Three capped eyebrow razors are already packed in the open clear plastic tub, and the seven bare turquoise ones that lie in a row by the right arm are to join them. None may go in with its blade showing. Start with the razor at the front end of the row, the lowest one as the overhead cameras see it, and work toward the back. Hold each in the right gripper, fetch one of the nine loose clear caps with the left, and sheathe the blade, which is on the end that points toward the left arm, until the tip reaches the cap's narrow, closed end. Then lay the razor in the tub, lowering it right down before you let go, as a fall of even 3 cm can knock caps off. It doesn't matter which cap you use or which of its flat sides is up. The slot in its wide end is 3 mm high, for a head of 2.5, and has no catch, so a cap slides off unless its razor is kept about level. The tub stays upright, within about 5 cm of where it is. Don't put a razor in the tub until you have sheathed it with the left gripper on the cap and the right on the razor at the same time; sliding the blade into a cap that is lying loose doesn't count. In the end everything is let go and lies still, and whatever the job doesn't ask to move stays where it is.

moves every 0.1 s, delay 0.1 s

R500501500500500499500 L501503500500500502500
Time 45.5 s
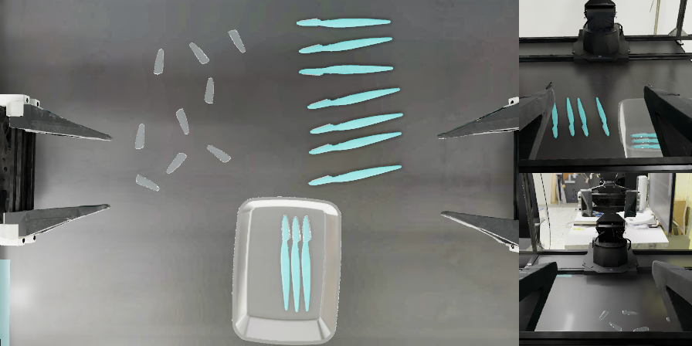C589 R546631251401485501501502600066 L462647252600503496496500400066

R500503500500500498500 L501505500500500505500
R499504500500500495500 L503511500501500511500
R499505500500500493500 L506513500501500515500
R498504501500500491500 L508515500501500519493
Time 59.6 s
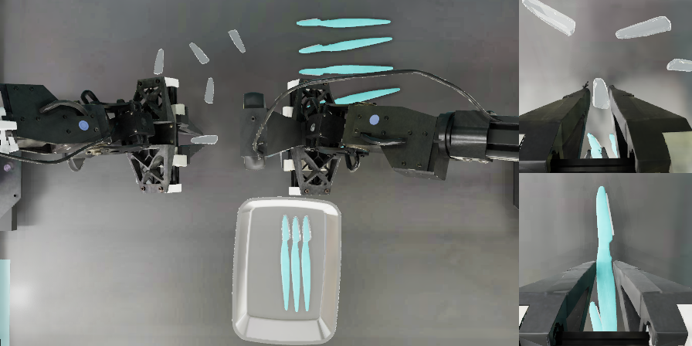C589 R504706265458591500503501600009 L477710266538592501498500600013

R488502504
R490503503
R491503502500502499492
R491503502
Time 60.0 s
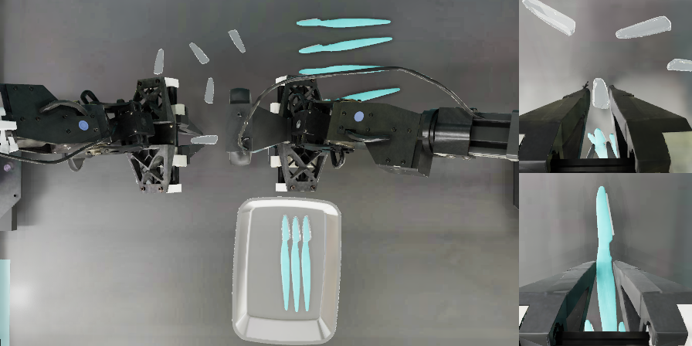C589 R500706266458591501504501600009 L477710266538592501498500600013

R493502501
R493503500
R493503499
R494503499
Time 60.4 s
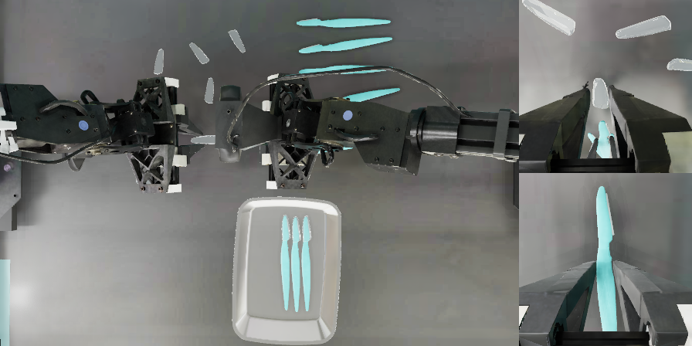C589 R497707267458591502505500600009 L477710266538592501498500600013

R497502498
R498501498
R499501498
R500502498
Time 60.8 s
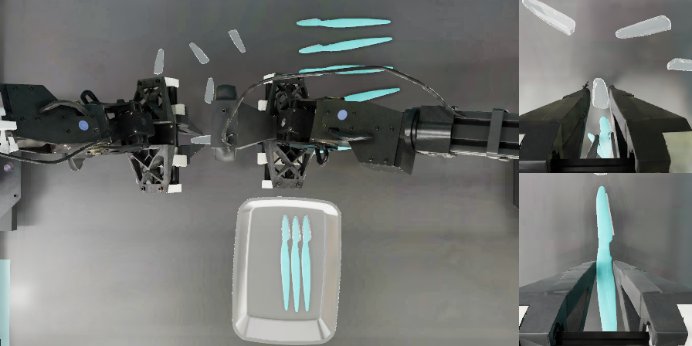C589 R496707267459591502505500600009 L477710266538592501498500600013

R500502498
R499501498
hold
hold
hold
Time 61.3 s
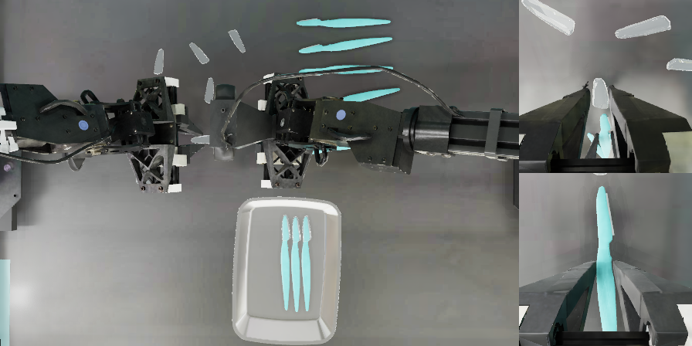C589 R496707267459591502506501600009 L477710266538592501498500600013

hold
R500500498
R500501498
R499501497
R499502498
R498502499
R496501499
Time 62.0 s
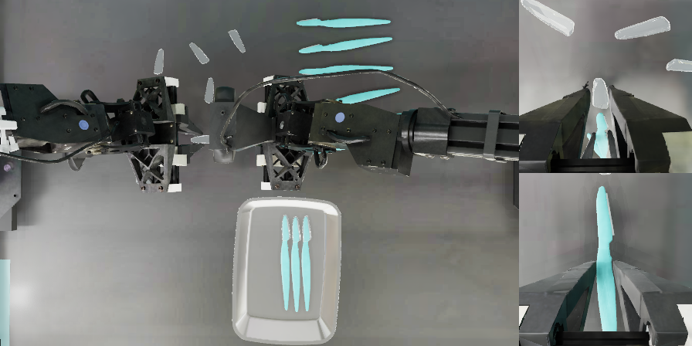C589 R496708266459591502505501600009 L477710266538592501498500600013

R494500500
R494500500
R495501500
R496501500
